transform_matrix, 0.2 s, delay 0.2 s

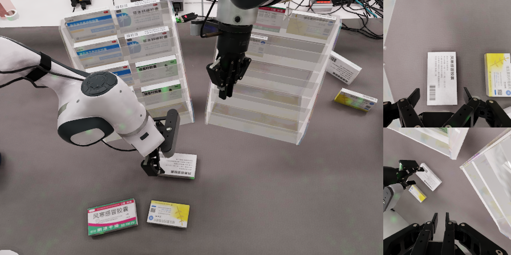R 413 -66 244, -42 9 -90, 56 -76 -34, 20. L 317 110 57, -3 -25 -97, -99 12 0, 89. Camera -23 2 799, 52 3 -86, 0 -100 -4
right matrix: 0.711 0.562 -0.423 0.413 0.649 -0.756 0.086 -0.066 -0.272 -0.336 -0.902 0.244; gripper: 0.020
left matrix: -0.116 -0.993 -0.029 0.317 -0.960 0.119 -0.253 0.110 0.255 -0.002 -0.967 0.057; gripper: 0.089

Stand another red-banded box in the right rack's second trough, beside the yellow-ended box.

right matrix: 0.439 0.722 -0.536 0.382 0.877 -0.473 0.080 -0.055 -0.195 -0.505 -0.841 0.234
left matrix: -0.116 -0.993 -0.035 0.316 -0.959 0.121 -0.257 0.108 0.260 0.004 -0.966 0.055
